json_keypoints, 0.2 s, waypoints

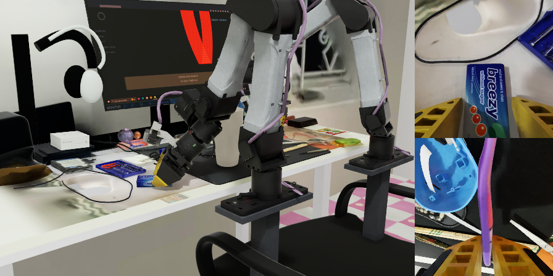R 289 -114 56, -4 2 -100, 25 -97 -3, 10. L 254 322 14, 41 58 -70, 82 -58 -1, 53. Camera -611 876 366, 75 -61 -24, -63 -77 0
{"right": {"points": [294.3, -116.3, 175.4, 285.3, -99.7, 55.9, 292.8, -128.3, 55.1]}, "left": {"points": [204.9, 251.8, 98.4, 283.3, 300.8, 13.7, 224.0, 342.7, 14.2]}}

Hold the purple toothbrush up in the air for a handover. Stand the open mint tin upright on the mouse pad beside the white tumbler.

{"right": {"points": [293.0, -116.7, 175.4, 286.1, -104.6, 55.8, 291.2, -124.0, 55.2]}, "left": {"points": [201.9, 252.3, 95.4, 275.6, 302.6, 9.4, 225.2, 338.7, 9.6]}}
